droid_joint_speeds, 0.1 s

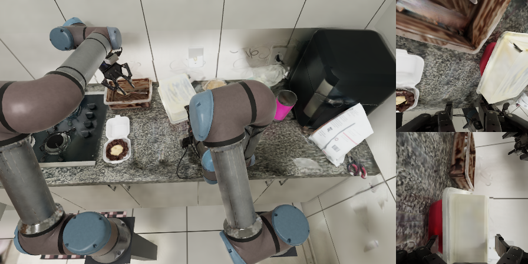R joints 108 -47 137 -255 -89 91, 499 2 112, 91 30 -27, 26 8 96, 87. L joints 88 -60 74 -75 -126 -195, 573 258 205, -43 -56 -70, 47 -81 35, 42. Camera -102 -18 932, 52 -2 -85, -4 -100 0

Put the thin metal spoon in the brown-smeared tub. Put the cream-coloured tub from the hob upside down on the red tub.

[0.00, -0.47, 0.09, 0.39, 0.00, 0.00, 0.00, 0.00, 0.00, 0.00, 0.00, 0.00, 0.00, 0.52]
